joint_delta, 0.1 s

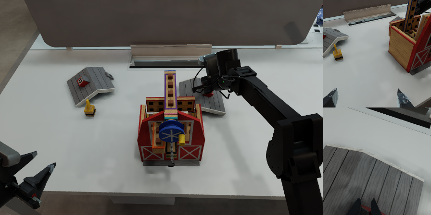R joints 13 146 131 -31 -7 -6, 638 -133 71, 64 28 -71, 38 -92 -3, 11. L joints 34 39 33 -28 57 31, 245 297 216, 84 -45 -31, -47 -88 0, 60. Camera -1 -1 701, 64 4 -77, 2 -100 -3

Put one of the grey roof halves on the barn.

R493504520419507492499 L500500500500500500501
